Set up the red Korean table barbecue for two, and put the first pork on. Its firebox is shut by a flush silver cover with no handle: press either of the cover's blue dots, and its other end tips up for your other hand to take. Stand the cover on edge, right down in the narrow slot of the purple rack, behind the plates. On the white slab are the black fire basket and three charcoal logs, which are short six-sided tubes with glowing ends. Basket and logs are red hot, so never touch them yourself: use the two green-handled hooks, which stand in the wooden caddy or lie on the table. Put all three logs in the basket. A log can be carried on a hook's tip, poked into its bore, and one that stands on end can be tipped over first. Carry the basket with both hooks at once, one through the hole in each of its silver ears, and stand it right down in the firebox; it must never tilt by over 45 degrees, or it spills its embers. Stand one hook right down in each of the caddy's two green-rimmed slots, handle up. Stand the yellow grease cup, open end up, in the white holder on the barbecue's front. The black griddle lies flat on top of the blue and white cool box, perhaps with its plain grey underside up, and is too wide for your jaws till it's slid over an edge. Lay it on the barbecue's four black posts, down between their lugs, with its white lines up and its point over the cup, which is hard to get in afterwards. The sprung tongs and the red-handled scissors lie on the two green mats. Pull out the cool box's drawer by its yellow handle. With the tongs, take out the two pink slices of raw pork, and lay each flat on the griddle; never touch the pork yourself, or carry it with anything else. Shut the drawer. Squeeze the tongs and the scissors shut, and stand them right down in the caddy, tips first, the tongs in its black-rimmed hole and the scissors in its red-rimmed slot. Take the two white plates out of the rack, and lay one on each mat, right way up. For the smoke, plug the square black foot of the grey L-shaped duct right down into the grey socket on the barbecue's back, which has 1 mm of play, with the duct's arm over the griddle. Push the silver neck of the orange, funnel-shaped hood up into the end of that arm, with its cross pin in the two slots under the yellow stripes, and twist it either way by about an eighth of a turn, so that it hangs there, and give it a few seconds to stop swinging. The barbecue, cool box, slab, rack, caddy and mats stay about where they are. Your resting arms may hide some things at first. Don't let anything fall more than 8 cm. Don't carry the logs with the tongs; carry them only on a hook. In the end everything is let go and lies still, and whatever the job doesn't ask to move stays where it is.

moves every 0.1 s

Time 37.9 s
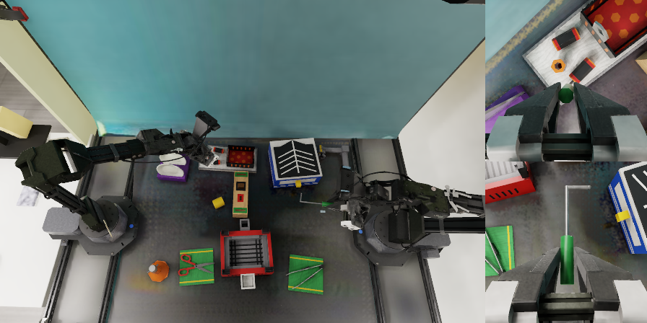C564 R561708317444582510519500598013 L467732374529589536576502435012

L497497499500500496490
L493493500501500491490
L488490500502499487490
L485488502502498485490
L486486501501499488490
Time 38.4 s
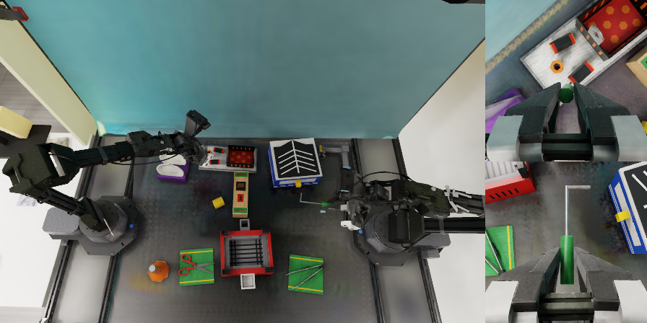C564 R561708317444582510519500598013 L466729373540584537575493434012

L489485500501499490490
L493483500500499494490
L495482500
L496487501
L498492502
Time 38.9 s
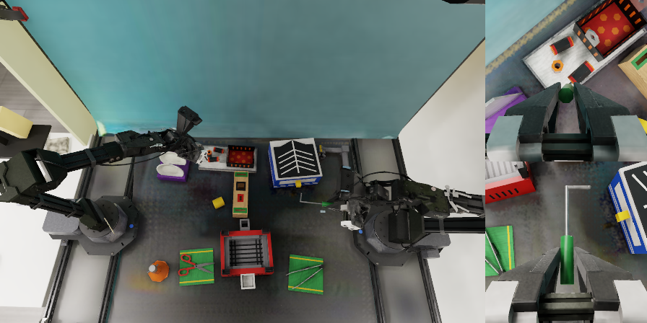C564 R561708317444582510519500598013 L463723373547581537574487434012

L499494503
L499495503
L499495503
L498496503
L499497502
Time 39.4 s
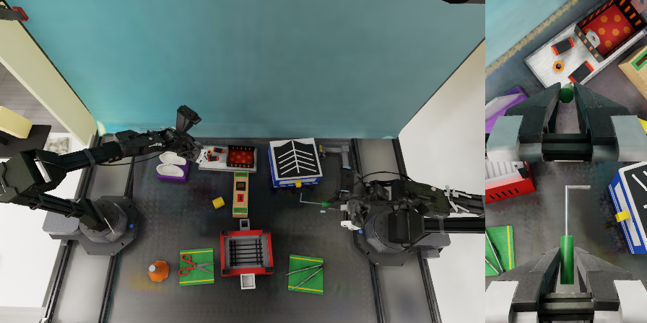C564 R561708317444582510519500598013 L463722373547580537574487434012

L500498501
hold
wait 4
L503489500
L506478499500501500490
L519471499500503501490
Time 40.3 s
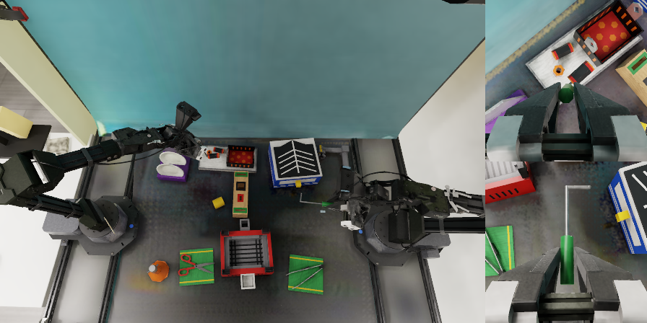C564 R561708317444582510519500598013 L464719374547580538574487434012

L531468499500504500490
L541479497499506500490
L544492496499506501490
L536500497499505502490
L535508496499505501490
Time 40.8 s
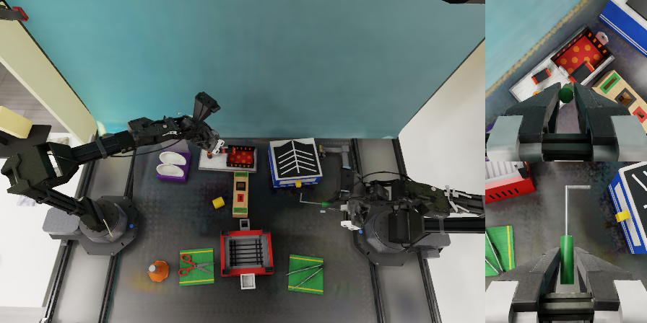C564 R561708317444582510519500598013 L480709375550579535569487429012

L537515496499505501490
L532517497499504501490
L526523496499503500490
L521529496499503500490
L514523496
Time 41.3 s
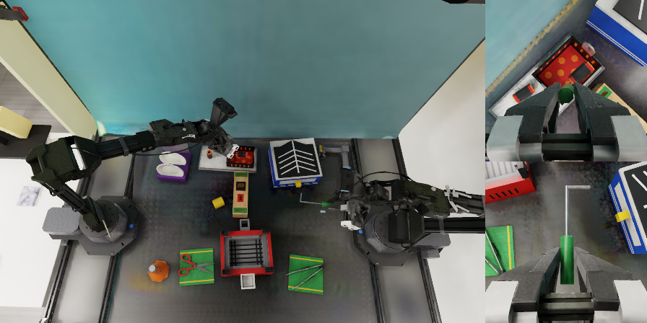C564 R561708317444582510519500598013 L490717375551580532566487426012

L511520495500502505490
L510519495500501509490
L512520495500501512490
L511518495500501512490
L509514495501501510490
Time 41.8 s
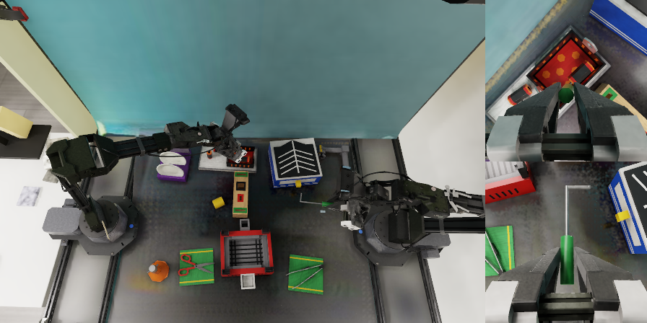C564 R561708317444582510519500598013 L494725375541586532567496426012

L507511495500501508490
L506510495500501506490
L505509496500501505490
L504507496500500504490
L503507495
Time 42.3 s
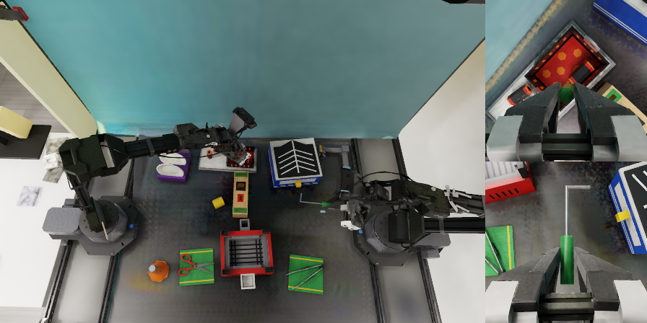C564 R561708317444582510519500598013 L496728375534588532567501426012

L502509495
L502509496
L502509495
L500506494
L500505494
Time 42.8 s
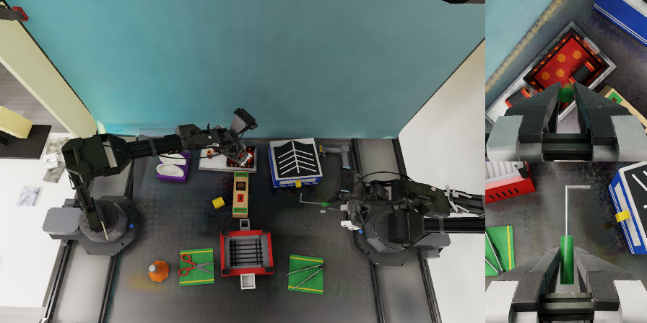C564 R561708317444582510519500598013 L496729375534588533567502426012

L500505494
L499505494
L500505494
L499504495
L499503497
L498503499
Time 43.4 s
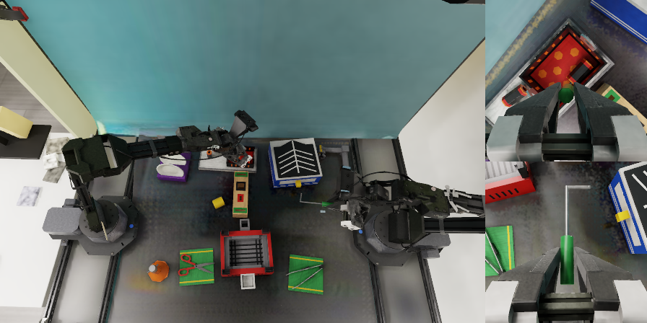C564 R561708317444582510519500598013 L496730374534588532567502425012

hold
hold
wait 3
L492500500
L485498500
L479498501
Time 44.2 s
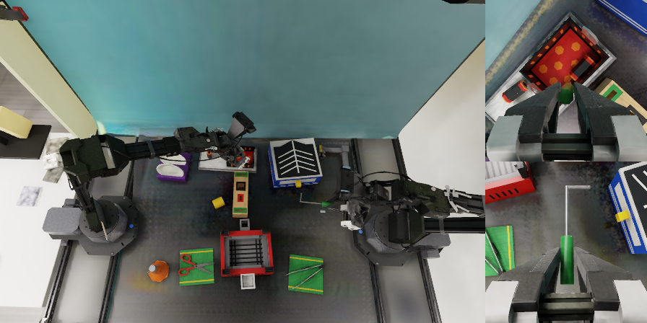C564 R561708317444582510519500598013 L494731373533589532566502425012

L477497504500501499490
L484496505
L491496505
L497483504
L498471504
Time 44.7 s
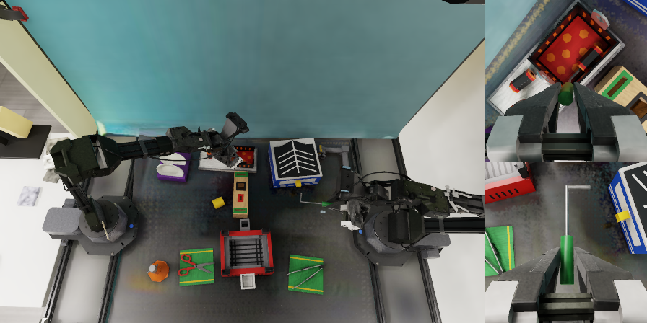C564 R561708317444582510519500598013 L489731372533589531565502424012

L496454507
L494444510
L482438518502502498490
L472436524502504497490
L465451528501504497490
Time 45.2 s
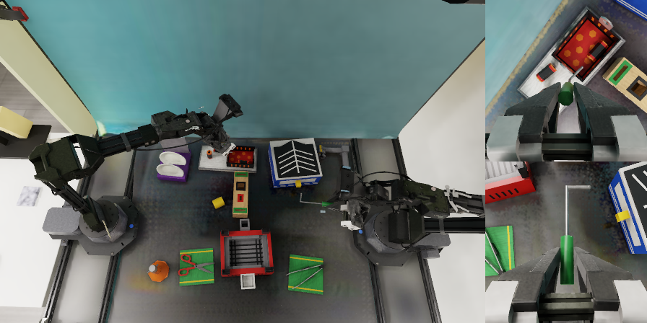C564 R561708317444582510519500598013 L484713375533590529562503421012

L463467528501504497490
L473480522501502497490
L476499518500502498490
L475513516500503498490
L474519517500503498490
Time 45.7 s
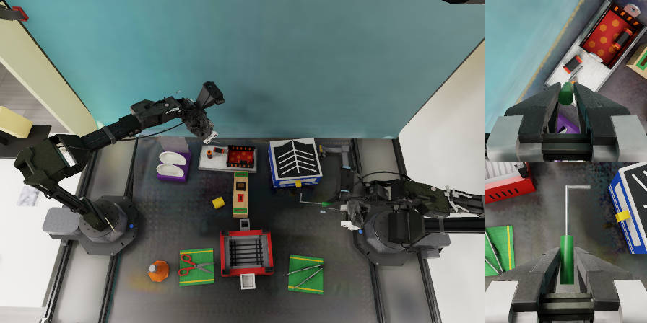C564 R561708317444582510519500598013 L471710385536589527555502417012

L477522517500501498490
L483523513
L489521510501501498490
L491520508
L492517509
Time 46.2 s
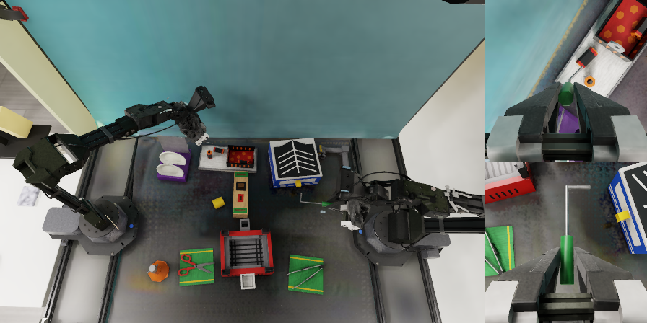C564 R561708317444582510519500598013 L465719388538589526553502415012

L494512507
L494510506
L496510505
L496510505500500500490
L496510505
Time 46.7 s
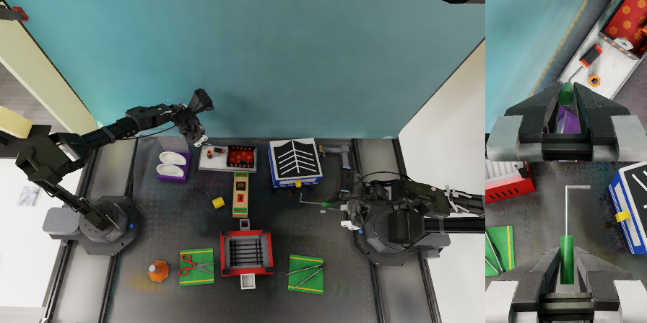C564 R561708317444582510519500598013 L463723389539589526552502415012

L495510506
L495510505
L496508505
L497504505
L497502504
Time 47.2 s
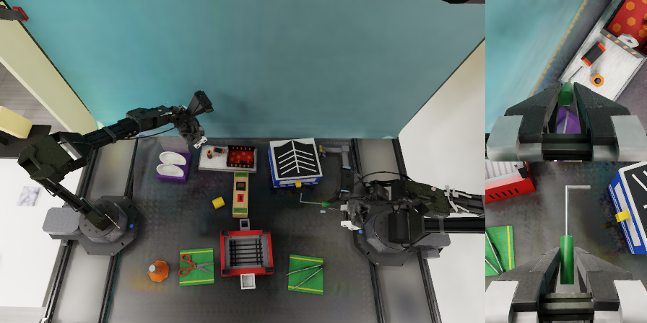C564 R561708317444582510519500598013 L463726390538589526552502415012

L497501504
L497501504
L497502504
L498501503
L499501502
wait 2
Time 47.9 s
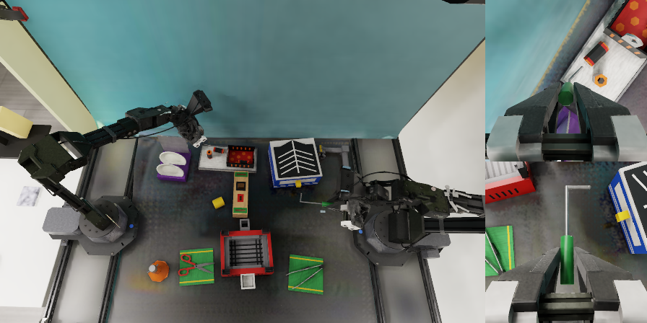C564 R561708317444582510519500598013 L462726390538589526553502415012

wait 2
L501507501499501501490
L502514500498501503490
L505515499497500503490
L508510500498500503490
L508503500
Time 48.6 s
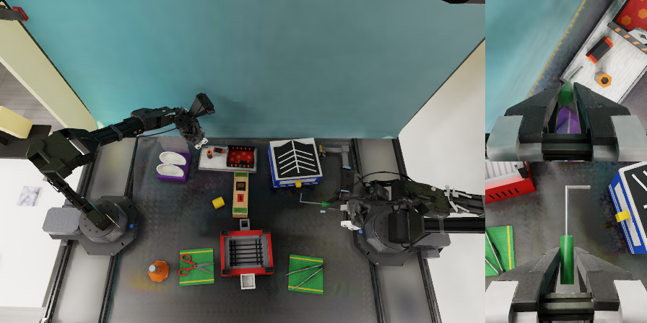C564 R561708317444582510519500598013 L462732391535591523553501415012

L508499498
L506497498
L506496498
L505496499
L505496499
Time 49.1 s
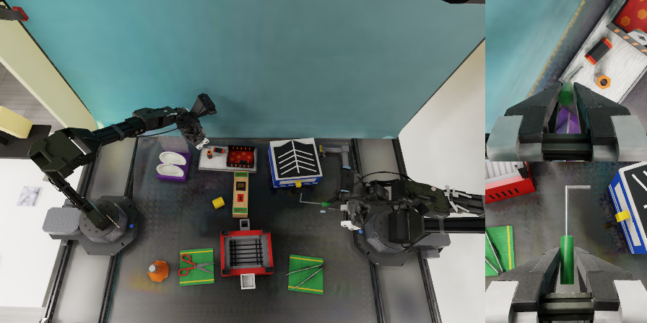C564 R561708317444582510519500598013 L463732391534591523553502415012

L510497497
L513499496
L515499496
L516499496
L515499496
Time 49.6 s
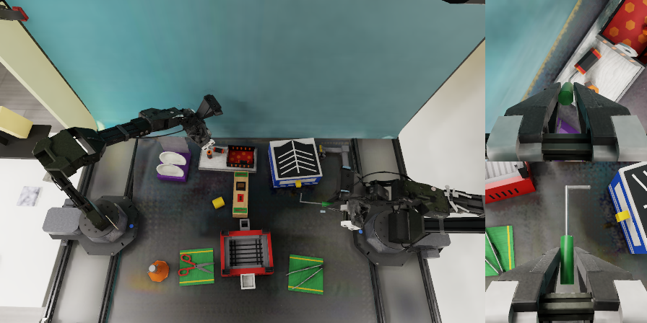C564 R561708317444582510519500598013 L468732389534591523553501415012

L514500497
L510499499
L505499500
L498495502500500495490
L493493502498500491490
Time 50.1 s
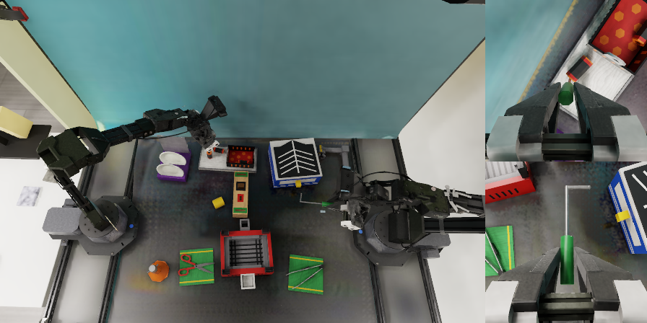C564 R561708317444582510519500598013 L472732388537590521551499414012

L488488504498499487490
L484485506497497485490
L487483505498497487490
L489483503498497490490
L493480501499498494490
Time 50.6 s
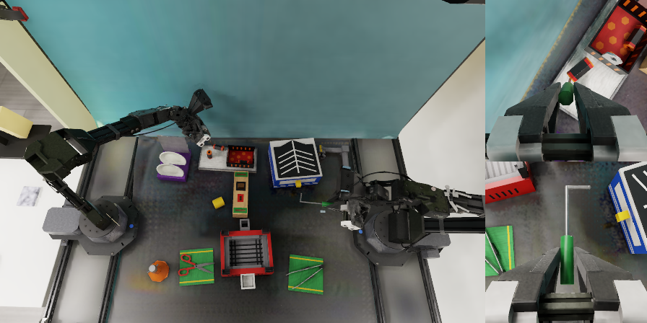C564 R561708317444582510519500598013 L468727390551584519551488415012

L495477500500499497490
L496484500
L497489502
L497492503
L498493504
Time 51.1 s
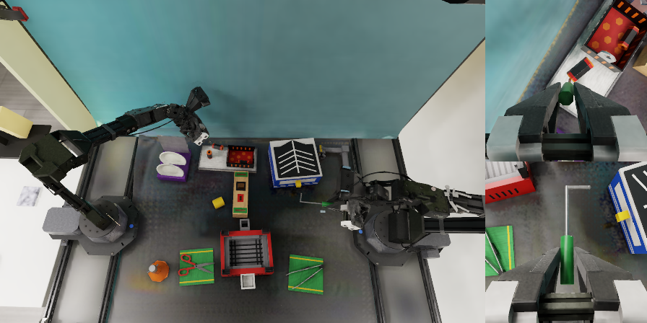C564 R561708317444582510519500598013 L467724389552583518551487415012

L498493503
L498495503
L498496502
L499499501
hold
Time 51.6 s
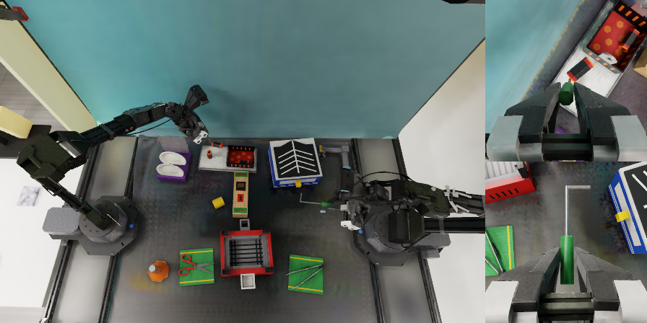C564 R561708317444582510519500598013 L467722390553583519551487415012

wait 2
L498490492
L497481483
L499470472500499501490
L502465463499499501490
L513468461499498501490
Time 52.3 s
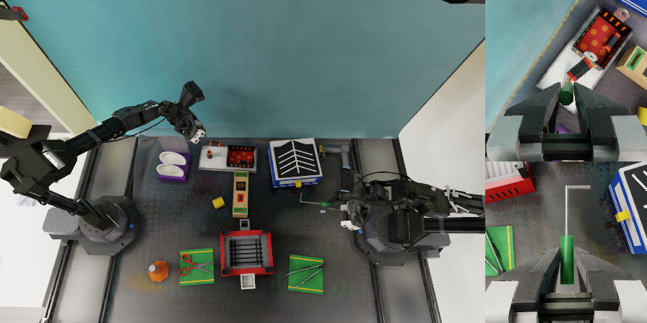C564 R561708317444582510519500598013 L466710382553582522556486418012

L521473465499497502490
L532486479500497502490
L539499491501496502490
L532508498501497502490
L529518505501498502490
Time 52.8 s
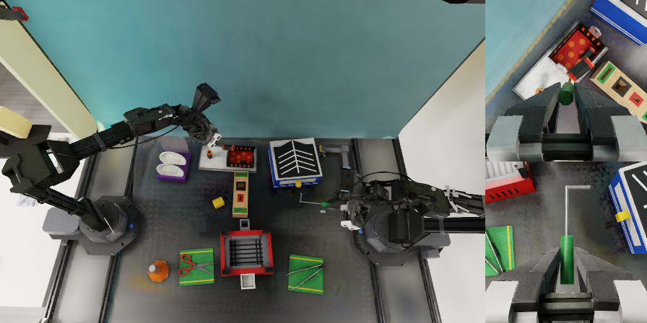C564 R561708317444582510519500598013 L478704376551582525562485423012

L530524511
L528526512500499501490
L526529514500499501490
L525531516500499501490
L522529515
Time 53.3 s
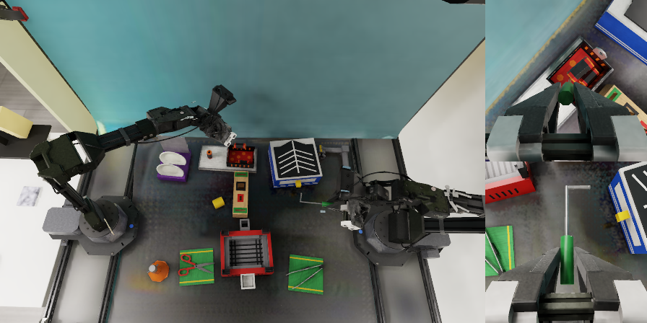C564 R561708317444582510519500598013 L489714383549583527565486425012

L519528512501500504490
L517528508501500507490
L513521503501501506490
L513519497501502509490
L512518496501502511490
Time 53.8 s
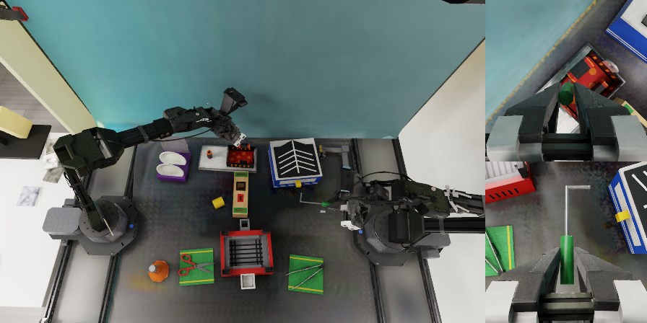C564 R561708317444582510519500598013 L494722387542586529567492427012

L510516495501502511490
L509514495501503509490
L508514496501502508490
L507513496500502507490
L505511496500502505490
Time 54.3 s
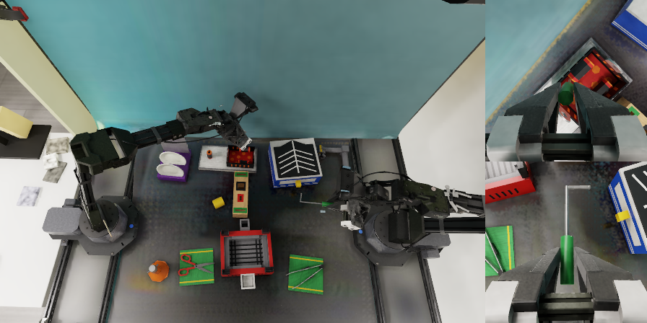C564 R561708317444582510519500598013 L496726387533590529567499426012

L504510496501502503490
L503512496
L504512496
L501512496
L500512495
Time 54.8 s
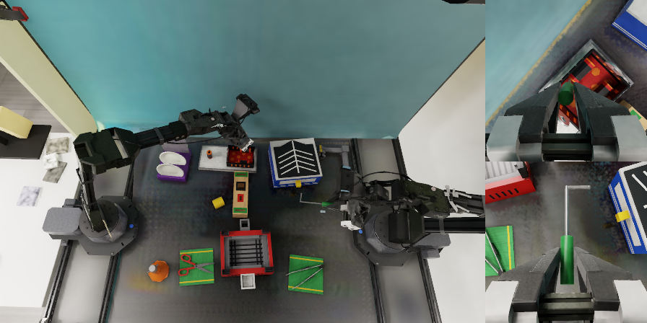C564 R561708317444582510519500598013 L497728387532590529567500426012

L500510495
L499509496
L500509495
L500510495
L500507495
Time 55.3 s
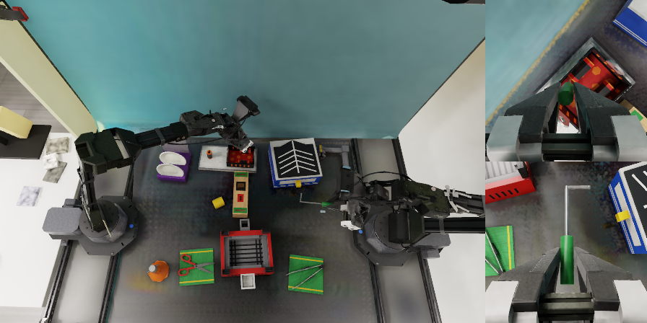C564 R561708317444582510519500598013 L497730386531590529566501425012

L500503497
L500502498
hold
hold
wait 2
L492500500
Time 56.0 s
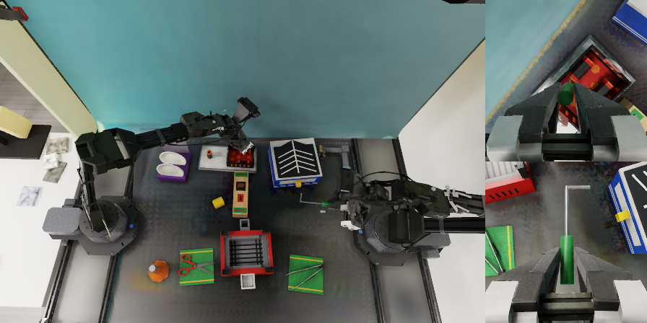C564 R561708317444582510519500598013 L497731386531591529566502425012

L483499502499499501490
L479496503
L476496504
L482496505
L489496505
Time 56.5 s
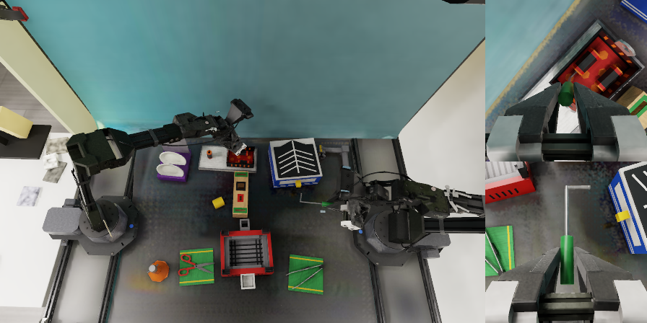C564 R561708317444582510519500598013 L491732384530591528566501425012

L494483505
L495471505
L496459505501496499490
L498451505502494498490
L494452504502484498490
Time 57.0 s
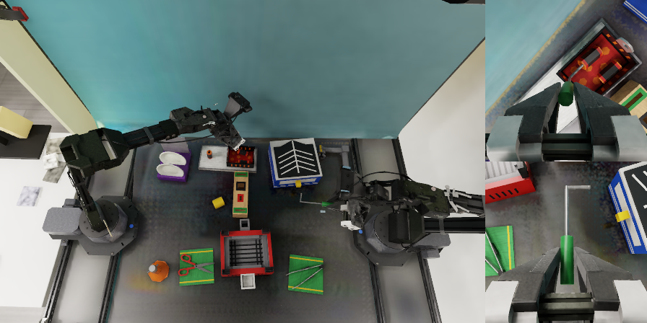C564 R561708317444582510519500598013 L489723385526592529571502429012

L489456501502476497490
L485463497503471498490
L482469496503469498490
L479475496503468499490
L477479496502468499490
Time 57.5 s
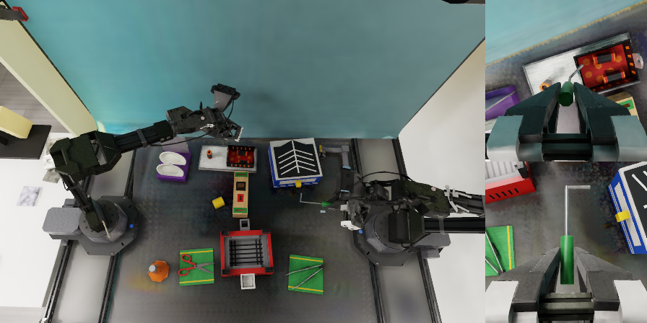C564 R561708317444582510519500598013 L482714383512592538594502466012

L477483495502468499490
L476486495502467500490
L477491495502467500490
L476495494502468500490
L476500495502467500490
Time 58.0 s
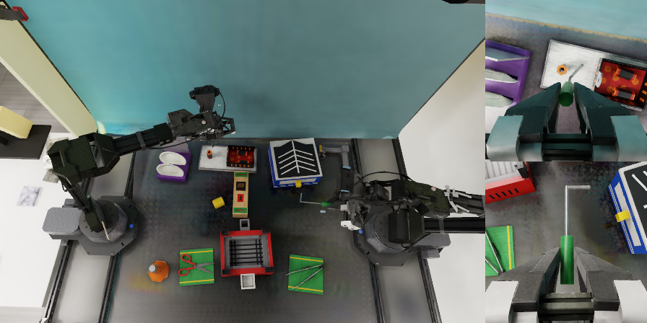C564 R561708317444582510519500598013 L471712380490591539597501523012

L475505495501467501490
L477513495500468501490
L478521496500469502490
L483525497499477502490
L487524499499483503490
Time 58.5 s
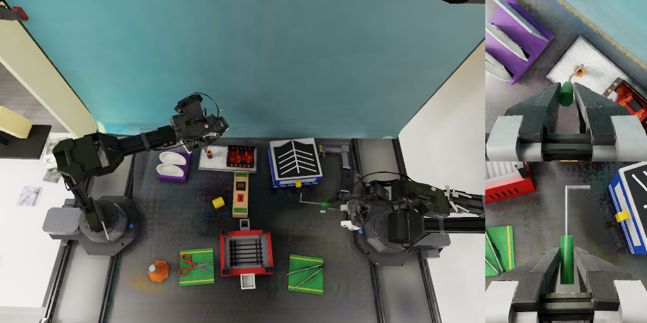C564 R561708317444582510519500598013 L464718377476591533580499560012

L491516502499491503490
L493507503500495502490
L495503504
L494502504
L495501504
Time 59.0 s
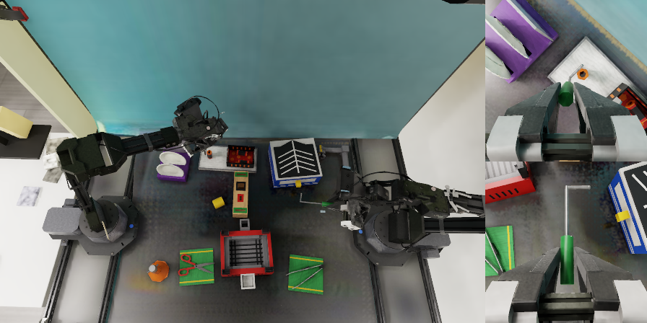C564 R561708317444582510519500598013 L463721377473591531575500566012

L495501504
L495501503
L497500502
hold
hold
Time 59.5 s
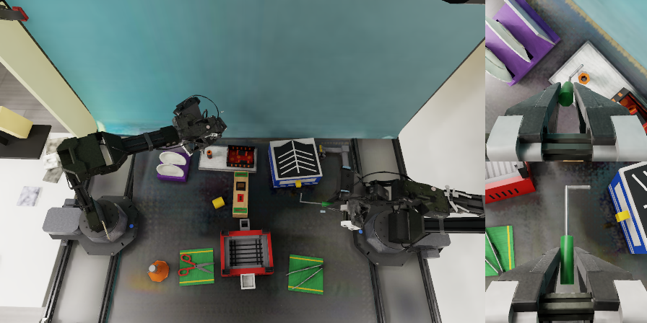C564 R561708317444582510519500598013 L462722378471591530574501567012

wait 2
L499504500499500500490
L499509499498501499490
L499510500497501499490
L499511501497501499490
L499507500
L500504499
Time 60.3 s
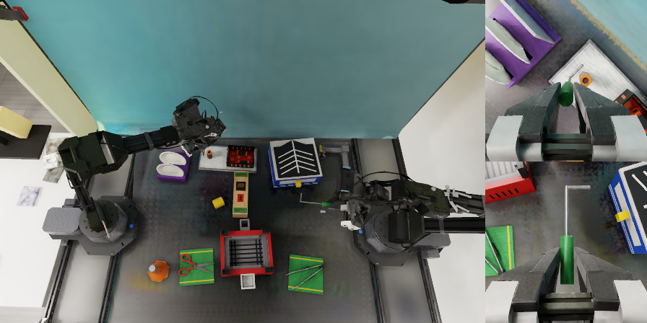C564 R561708317444582510519500598013 L462725378472592528574502567012

L506501497
L511501498
L515499497
L518498497
L519497496
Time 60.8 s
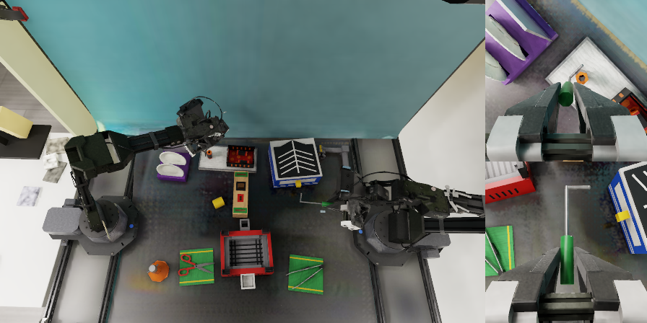C564 R561708317444582510519500598013 L464726378471592527574503567012

L519497496
L514497496
L510497496
L507489497
L506482497
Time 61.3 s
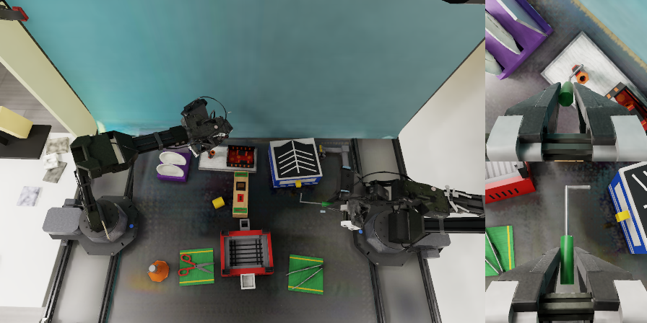C564 R561708317444582510519500598013 L467725378471592527574504567012

L507479496
L506477497501502497490
L506481497501502497490
L507484497501502497490
L507488497501502497490
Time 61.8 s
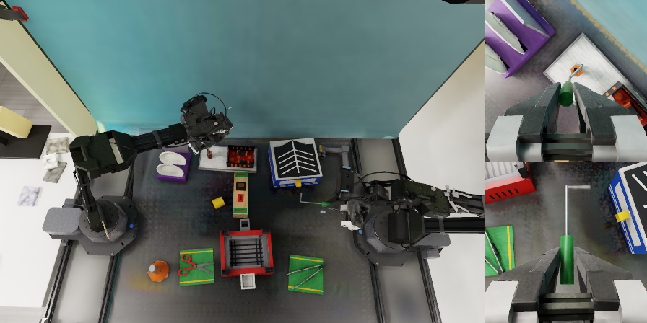C564 R561708317444582510519500598013 L467721378470592527573504568012

L506490497501502497490
L506491497501502497490
L506491497501502497490
L506492497500502498490
L504495498
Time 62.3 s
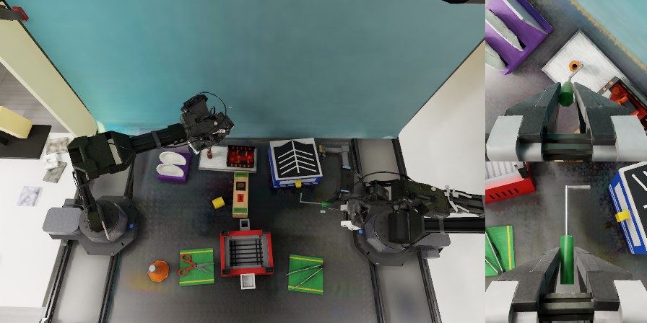C564 R561708317444582510519500598013 L468720377472592527574503567012

L501497499
hold
hold
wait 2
L490503500
L480506501501500500490
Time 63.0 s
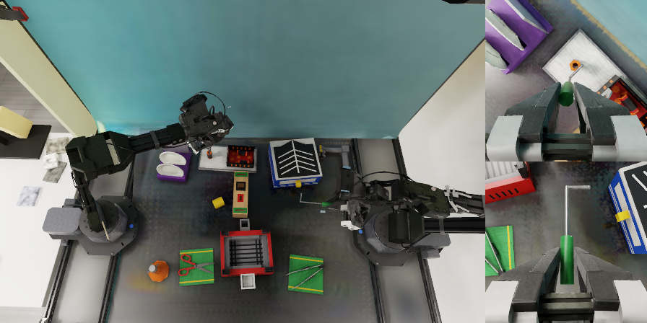C564 R561708317444582510519500598013 L468719377473592528575502566012

L478511502
L479516504
L486520504
L491521504
L495516503
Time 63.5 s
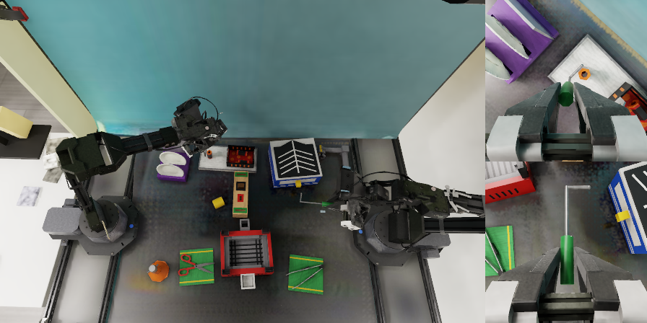C564 R561708317444582510519500598013 L463724377475592529576500565012

L494512503
L499508503
L504508502
L509507502
L511506501
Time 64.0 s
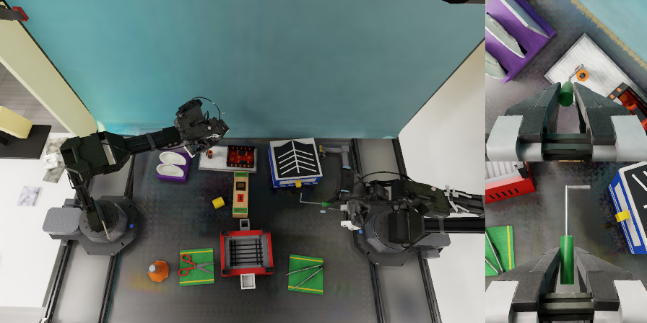C564 R561708317444582510519500598013 L465725377474592529575500566012

L513506499
L514506499
L513506499
L513506500
L508507500
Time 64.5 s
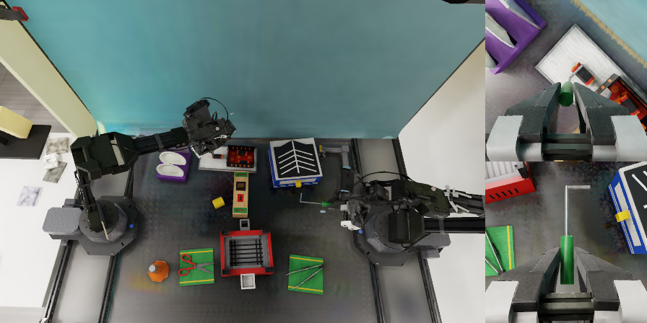C564 R561708317444582510519500598013 L470725377474592529575500566012

L503506500
L501506501
L500498501
L500491500
L500493501
